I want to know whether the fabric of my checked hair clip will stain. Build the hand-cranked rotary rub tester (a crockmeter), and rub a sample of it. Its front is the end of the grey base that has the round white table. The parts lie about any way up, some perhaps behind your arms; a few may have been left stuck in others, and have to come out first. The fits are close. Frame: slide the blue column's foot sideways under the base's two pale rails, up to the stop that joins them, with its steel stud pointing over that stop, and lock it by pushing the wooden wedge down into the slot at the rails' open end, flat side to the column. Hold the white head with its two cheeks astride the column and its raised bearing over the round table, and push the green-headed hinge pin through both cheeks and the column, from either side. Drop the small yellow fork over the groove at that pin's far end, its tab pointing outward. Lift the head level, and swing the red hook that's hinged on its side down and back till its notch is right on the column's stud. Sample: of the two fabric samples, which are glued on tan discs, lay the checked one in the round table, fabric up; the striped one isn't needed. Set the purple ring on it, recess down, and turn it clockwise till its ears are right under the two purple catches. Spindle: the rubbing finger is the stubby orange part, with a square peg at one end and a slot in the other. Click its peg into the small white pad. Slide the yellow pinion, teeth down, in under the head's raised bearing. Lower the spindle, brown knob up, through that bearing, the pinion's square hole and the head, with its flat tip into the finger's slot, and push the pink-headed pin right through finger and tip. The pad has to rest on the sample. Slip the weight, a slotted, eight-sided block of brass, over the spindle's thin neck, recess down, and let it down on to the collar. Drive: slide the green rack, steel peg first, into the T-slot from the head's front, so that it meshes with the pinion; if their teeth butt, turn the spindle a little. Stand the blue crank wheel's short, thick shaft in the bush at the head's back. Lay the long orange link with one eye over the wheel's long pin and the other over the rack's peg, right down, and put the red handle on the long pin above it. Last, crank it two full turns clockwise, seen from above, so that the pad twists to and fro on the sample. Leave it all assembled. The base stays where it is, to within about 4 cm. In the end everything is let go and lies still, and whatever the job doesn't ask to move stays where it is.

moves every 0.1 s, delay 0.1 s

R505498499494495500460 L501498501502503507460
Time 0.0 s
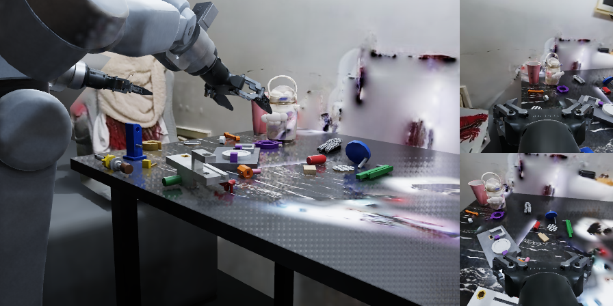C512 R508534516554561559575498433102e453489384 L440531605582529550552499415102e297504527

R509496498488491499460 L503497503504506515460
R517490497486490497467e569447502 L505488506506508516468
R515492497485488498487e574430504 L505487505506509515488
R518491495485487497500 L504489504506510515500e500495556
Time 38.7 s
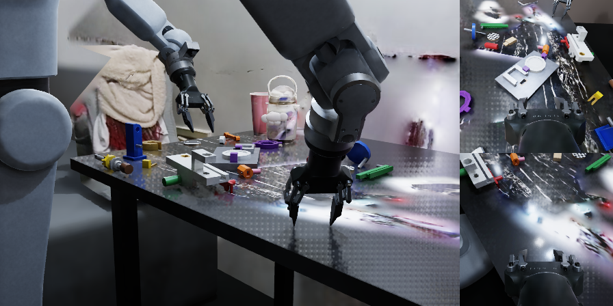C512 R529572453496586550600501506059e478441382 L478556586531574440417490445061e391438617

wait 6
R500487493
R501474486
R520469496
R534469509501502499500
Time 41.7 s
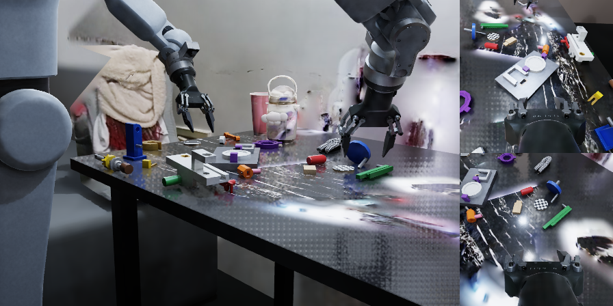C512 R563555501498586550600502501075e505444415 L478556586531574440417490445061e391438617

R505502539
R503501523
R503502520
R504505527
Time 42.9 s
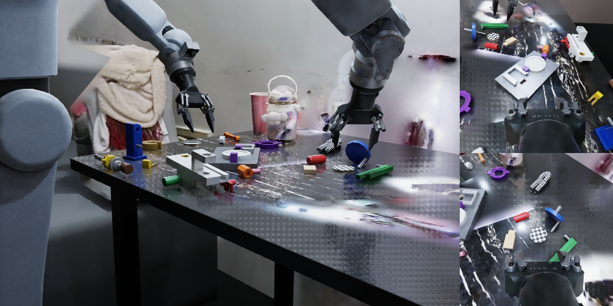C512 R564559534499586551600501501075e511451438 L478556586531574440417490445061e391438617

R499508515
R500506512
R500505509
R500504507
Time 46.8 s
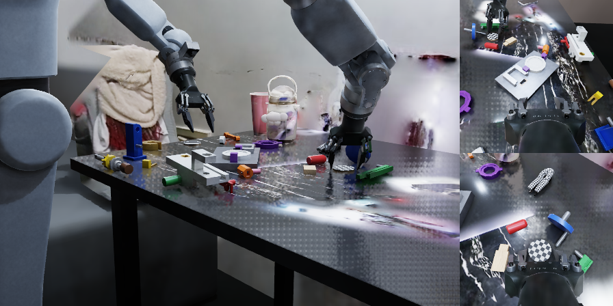C512 R564573548499586552600501499060e510462454 L478556586531574440417490445061e391438617

R499502499
R500500500
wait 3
R499500499
R499499498
R499499498500499500460
R501500498500500500460
R501500499500500500460
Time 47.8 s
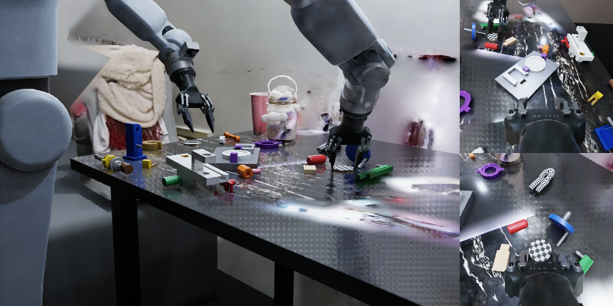C512 R563572548499586552600501500051e510462454 L478556586531574440417490445061e391438617

R501500499500500500460
R501500499500500500460
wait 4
R496485501499499500490
R492470501499498500490
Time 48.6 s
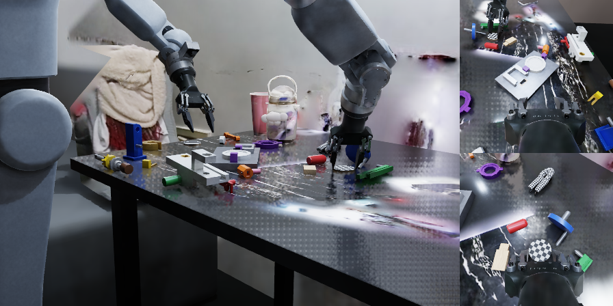C512 R562571547498586550600502500051e510460453 L478556586531574440417490445061e391438617

R481472505500493499490
R469486506499490499490
R460495507498489500490
R475495505499493500490
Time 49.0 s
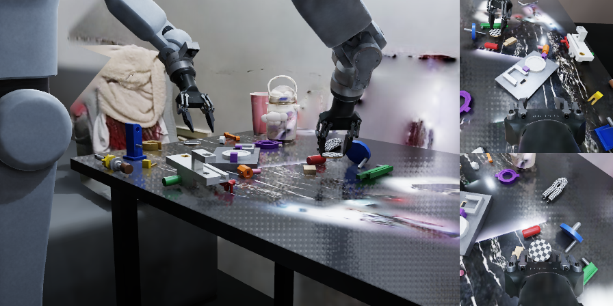C512 R552564550493587549599501512051e511454449 L478556586531574440417490445061e391438617

R476495504500493500490
R471495503499490500490
R463493507499488500490
R475494506500493500490e500498496
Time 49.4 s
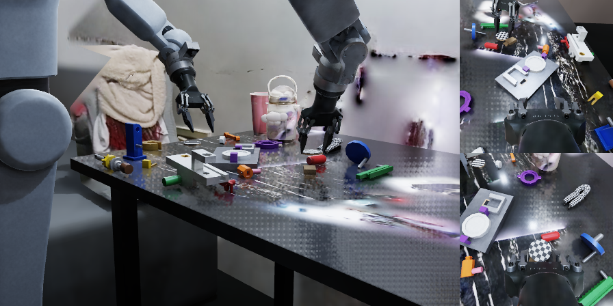C512 R543562551488588547597501522051e511452448 L478556586531574440417490445061e391438617

R474495505500493500490e500499496
R470495503500491500490
R462494507500489501490
R475495505500492500490
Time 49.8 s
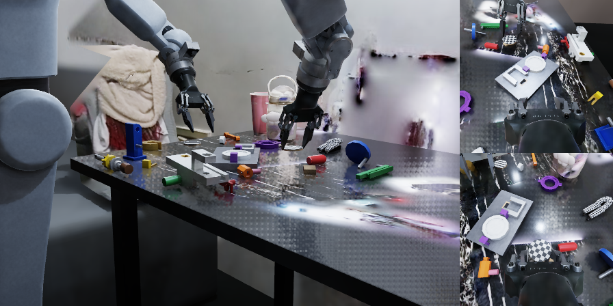C512 R529560553482588544593502536051e512450447 L478556586531574440417490445061e391438617

R475495505500492500490
R469494505501490500490
R463493508501489500490
R474495505500493501490
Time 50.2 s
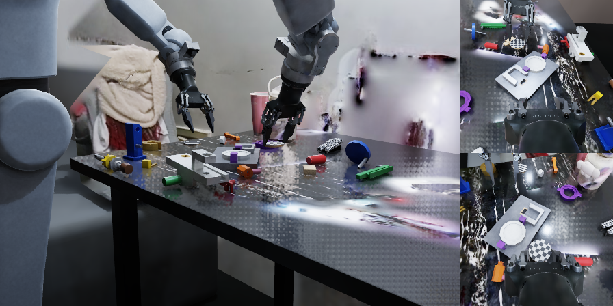C512 R519559555477587543589501546051e512449448 L478556586531574440417490445061e391438617

R474495505500492501490
R474495504501491500490
R471495506501491500490e500502502
R477496504501493500490e500503501
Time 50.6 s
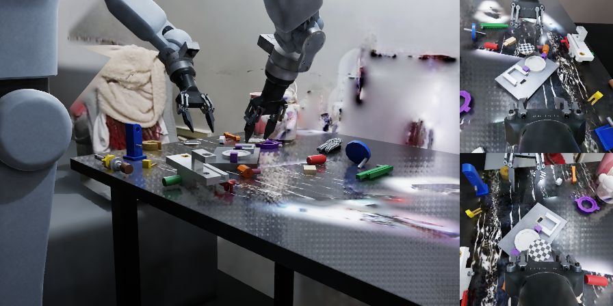C512 R508557557471587539582501557051e512448450 L478556586531574440417490445061e391438617

R482497504501496501490
R487502502500497501490
R490506502500497500490
R492507501
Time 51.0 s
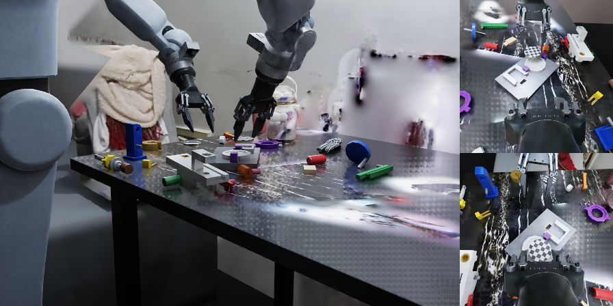C512 R502557558469587539579502561051e512449450 L478556586531574440417490445061e391438617

R494507500500498500490
R494506501
R495506501500498500490
R495506500
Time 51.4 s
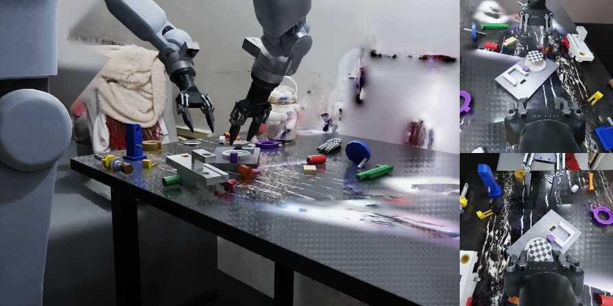C512 R500559559467587538577501563051e512450452 L478556586531574440417490445061e391438617

R496505500
R497503500
hold
hold
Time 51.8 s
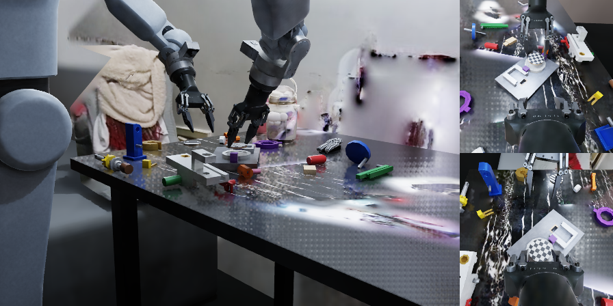C512 R499561559467587538577501564051e512451453 L478556586531574440417490445061e391438617

hold
R500503500501500501490
R500506501502500502490
R501508501
R501507501
R500503501
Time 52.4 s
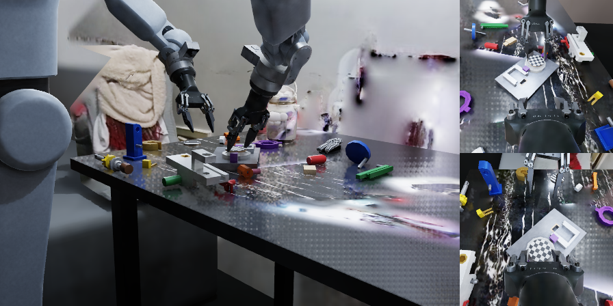C512 R498563559466586539577502564051e511453453 L478556586531574440417490445061e391438617

hold
hold
hold
R502500501
R502500501
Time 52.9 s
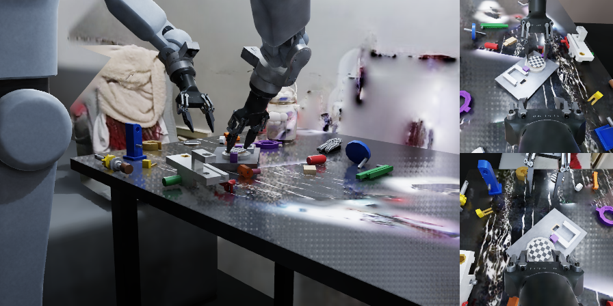C512 R498564559466585539577502564051e511453453 L478556586531574440417490445061e391438617

hold
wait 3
R500501500
R500503500
R500504500
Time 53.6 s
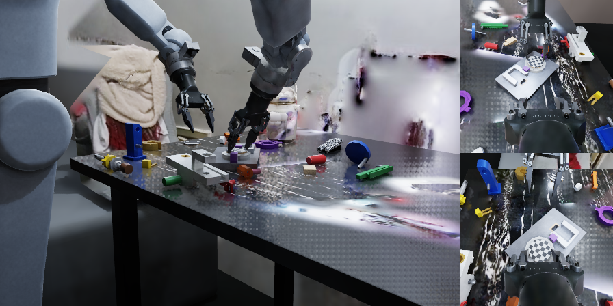C512 R499564559466585539577502564051e511453453 L478556586531574440417490445061e391438617

R500504500
R500502500
hold
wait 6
R500501500500500499514
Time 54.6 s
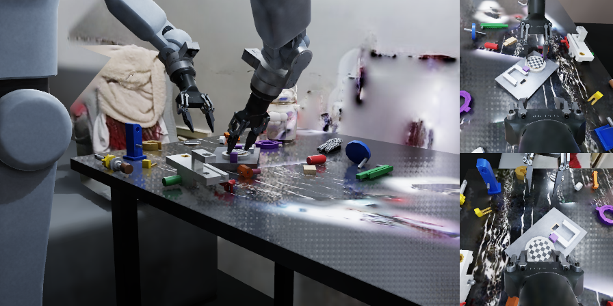C512 R499565559466585539577502564051e511454453 L478556586531574440417490445061e391438617

R500502500500500499507
R501502500500500500505
R500502498
R500501498
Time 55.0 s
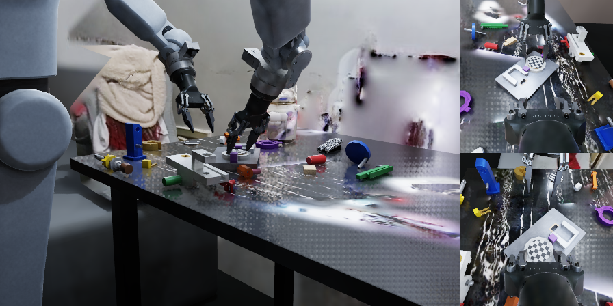C512 R499565560466585540577501564058e511454453 L478556586531574440417490445061e391438617

R500501498
R504489492 L508501507502493501530
R509476486 L515502514503486502530
R510478490 L511500509502490501521
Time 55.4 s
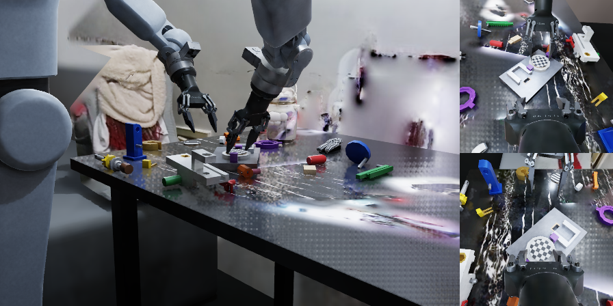C512 R499562557465585539577502564058e511452452 L481556589534575444421491439077e391437617

R507475496501502494500 L510500507502490501506
R502468497501503489500 L514500510503486501500
R500467498501502490500 L512500508502489500500
R498467499501502490500 L512500507501489500500e492503503
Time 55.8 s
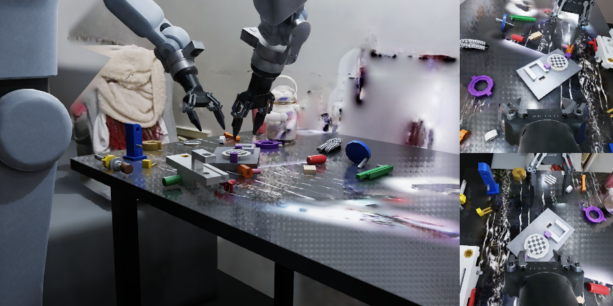C512 R503552555476588541579494561058e512445445 L486557593542578454433492426090e389436618

R501465499500503488500 L515500511502485500500
R499468500501502490500 L512500507501488499500
R498467500501502490500 L512500505501489499500
R500466497500504488500 L515501511501486499500
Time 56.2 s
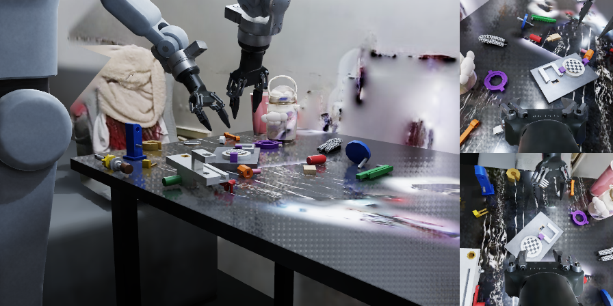C512 R504539554493591541580481556058e511437440 L492557599552579466450496413090e386437619

R499468501501502489500 L512501507500489499500
R498469500501502490500e495454508 L511502507500489499500
R501465498500503488500e488424519 L514501511501486499500
R503468498499501487500 L511501507501488499500
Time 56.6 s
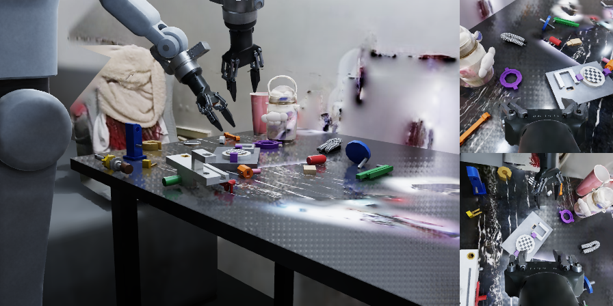C512 R504526555510590542579468552058e509423441 L498558604558578478468498405090e385439619

R503469497499502487500 L512501507500489498500e495511502
R502468495499504488500e473434523 L513502509500487497500e495514502
R502469497499502488500e473443521 L512501509500488497500
R502485497499500493500 L513500508500487497500
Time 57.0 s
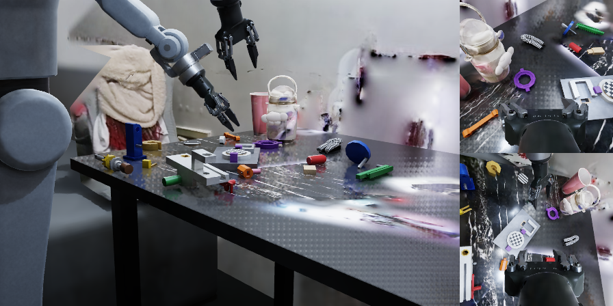C512 R505513554526587541575455548058e502400449 L503558608564576490485499401090e385442620

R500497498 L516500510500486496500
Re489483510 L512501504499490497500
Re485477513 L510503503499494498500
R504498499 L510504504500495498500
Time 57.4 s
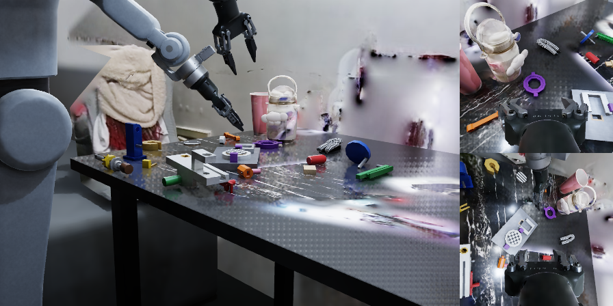C512 R504513554527587540574455549058e497392453 L508559611568574500500499400090e386446619

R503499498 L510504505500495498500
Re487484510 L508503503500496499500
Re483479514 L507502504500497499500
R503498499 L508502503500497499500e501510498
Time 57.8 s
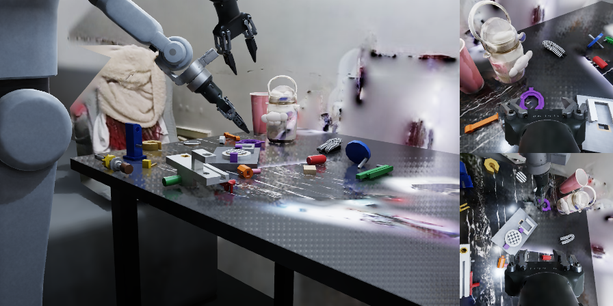C512 R504513554527587540574455549058e494388456 L511560613569572503506499400090e388448618

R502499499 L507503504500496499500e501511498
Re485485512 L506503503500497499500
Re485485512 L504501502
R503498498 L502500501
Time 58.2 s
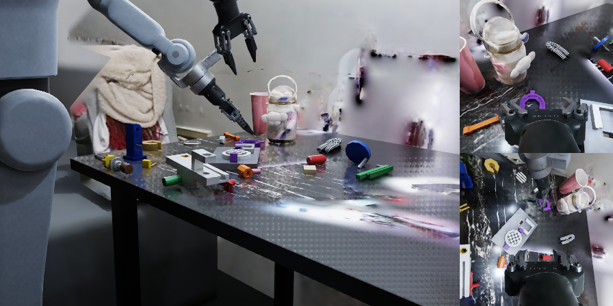C512 R504513554527587540574455549058e490383460 L513561614569572506510499400090e388451618

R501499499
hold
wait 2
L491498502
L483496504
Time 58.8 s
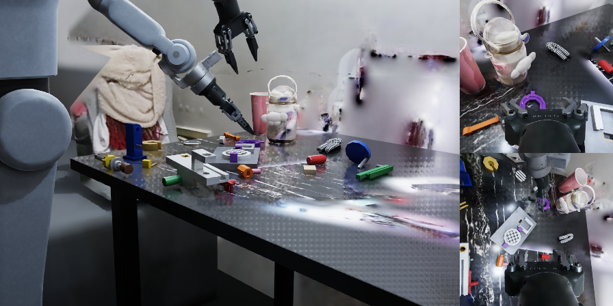C512 R505513554527587540574454549058e488381461 L512561614570571506510499401090e387451618

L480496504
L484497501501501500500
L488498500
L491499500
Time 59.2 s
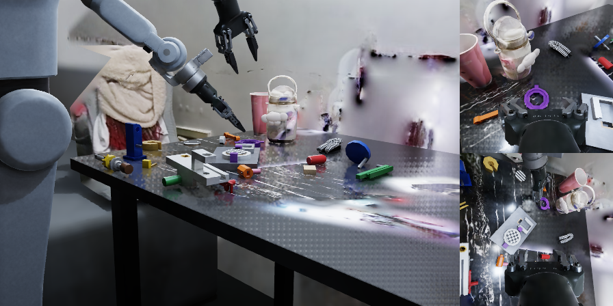C512 R505513554527587540574454549058e488381461 L507560616570571507510500401090e382449620

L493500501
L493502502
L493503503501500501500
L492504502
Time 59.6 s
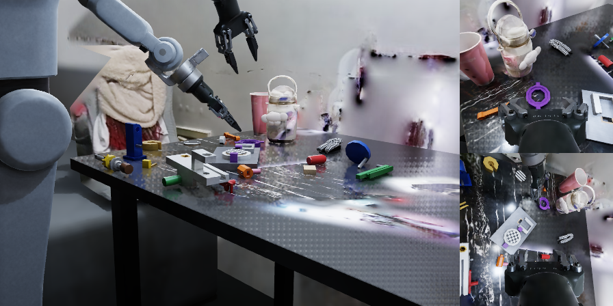C512 R505513554527587540574454549058e488381461 L504560617570571507510500401090e380449621

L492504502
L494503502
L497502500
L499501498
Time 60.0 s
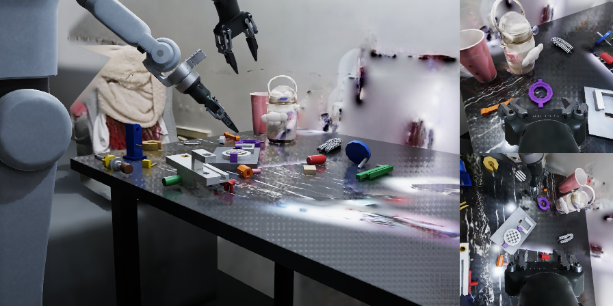C512 R505513554527587540574454549058e488381461 L502560618569572508511501401090e379449621

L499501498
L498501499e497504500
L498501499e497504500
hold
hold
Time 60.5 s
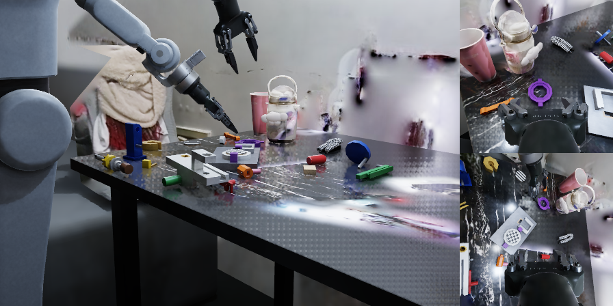C512 R505513554527587540574454549058e488381461 L502561618569572508510501401090e379450621

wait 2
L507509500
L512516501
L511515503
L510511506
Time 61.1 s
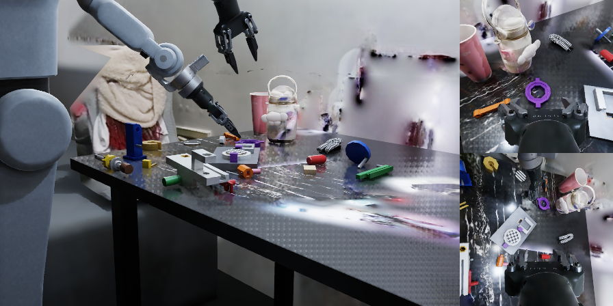C512 R505513554527587540574454549058e488381461 L504565617569572507509501400090e382452620

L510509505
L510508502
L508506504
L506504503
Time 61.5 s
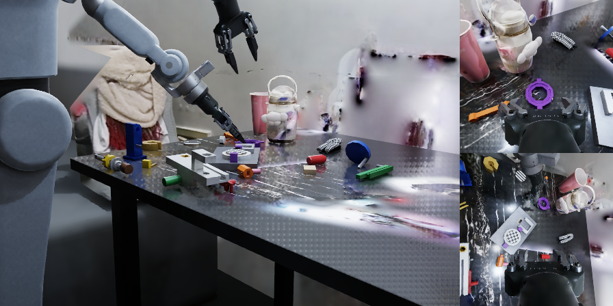C512 R505513554527587540574454549058e488381461 L508569618569572507510501400090e386455618

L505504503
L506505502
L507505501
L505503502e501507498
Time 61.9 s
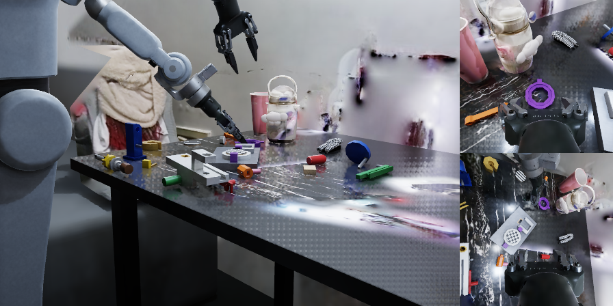C512 R505513554527587540574454549058e488381461 L510571618569572507510501400090e388457617

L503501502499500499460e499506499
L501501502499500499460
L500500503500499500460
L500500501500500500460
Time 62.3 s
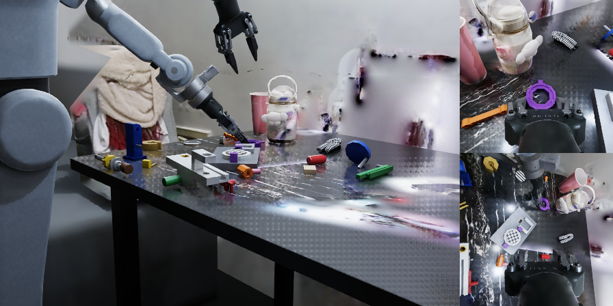C512 R505513554527587540574454549058e488381461 L511571618570571507510500400066e388459616

L500500501500500500460
L500500501500500500460
hold
hold
L500500502
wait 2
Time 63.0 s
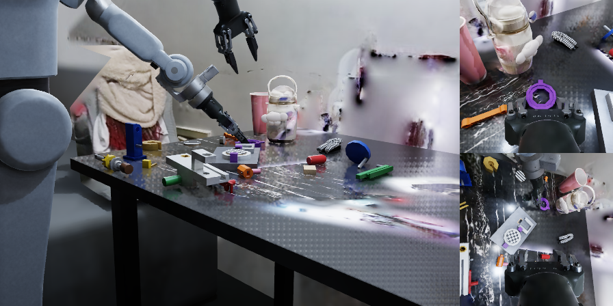C512 R505513554527587540574454549058e488382461 L511571618570571506510500400066e388458616

hold
hold
R500504503506503504524 L499485500499499499490
R499508506513506508524 L499470499498498498490
R499509500509504506517 L502475498
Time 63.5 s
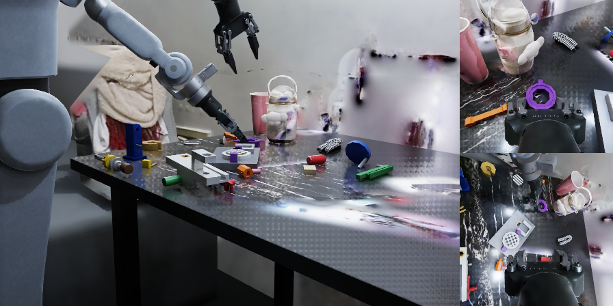C512 R505513556526585545577453544071e490383459 L510568619570571507511499401066e386457617

R498510499508504506500e511512488 L502485488493498495490
R499508506513505508500e515519483 L497490483487496493490
R499513503514506511500 L495489483484495491490
R499513503515506511500 L498488482484495491490e475515503
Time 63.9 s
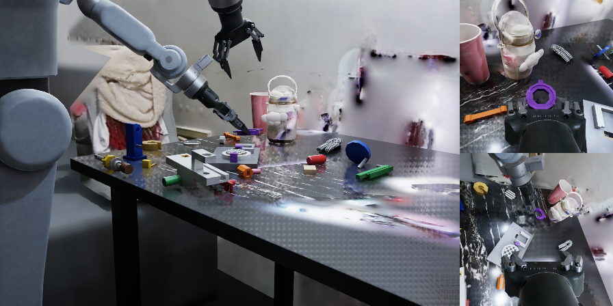C512 R504516558519578560585456529081e497392450 L510561615576565501516483403066e379457619

R499512503515506511500 L497489482484495492490e477517502
R498514502513505512500 L498488482484495491490
R499513503513505513500 L498487483484496491490
R501512504514505513500e514540478 L497489483483497492490
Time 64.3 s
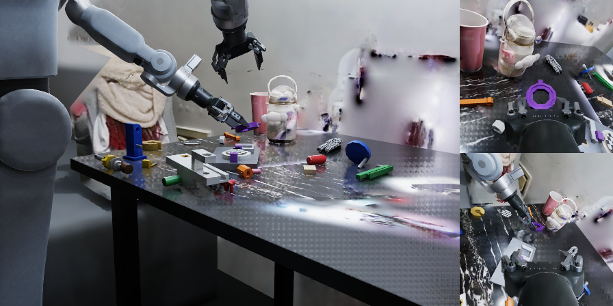C512 R503519560513567573592465516081e503404443 L508557609583556494519462410066e371462620

R501513504513504513500e513541479 L497488485483497493490
R501513504513504514500 L497488485483497493490
R502512505513503514500 L497487484483497493490
R502513504512503514500 L497489484483498494490
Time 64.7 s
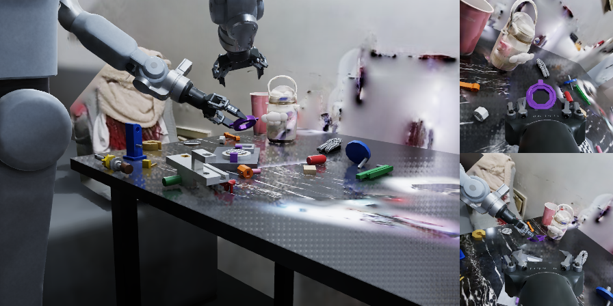C512 R502522563504552585598482506081e508419436 L507553603588545485518439423066e366466620

R503513504512502514500 L497488485483498494490
R502513504512501515500 L497488486483498494490e487516495
R503514504511501515500 L496489486483499495490e488517494
R503514504511501514500e502542494 L497489486482500495490
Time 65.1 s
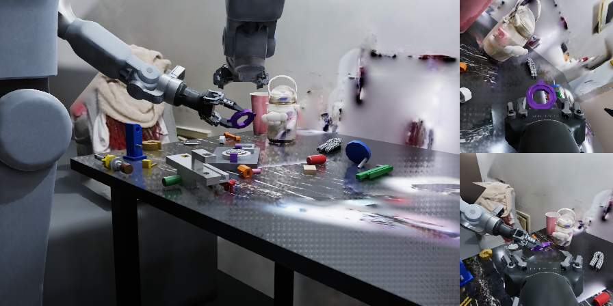C512 R501526566496536593600503503081e510432434 L505548596592532477513420441066e361471618

R503514504510500515500e500545493 L497488488482500495490
R504514504510500516500 L497489488482500495490
R504512505511499515500 L497489486482501496490
R502514505510498515500e494547501 L497489486483502496490
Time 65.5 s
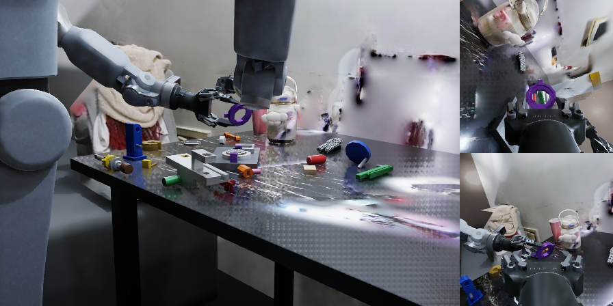C512 R501529568488518598596525507081e510448434 L503544590593519469507407465066e359476616

R503515505509498515500e491550499 L497489487483502496490
R504514505510498515500 L497490487482502497490
R503511503505499508500 L499493493490501498490
R503510503504499507500 L500493494492502498490e499510495
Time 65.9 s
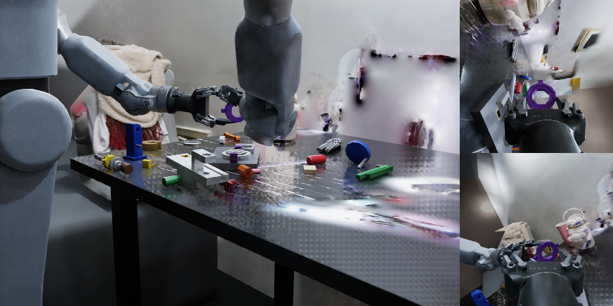C512 R500533570482500598588544516081e507467436 L501540585593506463502401489066e359481614

R502506503506497510500e489531503 L499491492489503497490e499511494
R500512503505497509500e488534504 L498493492489502498490
R504508501502500505500 L500496497494500499490
R503505501 L501495497495501499490
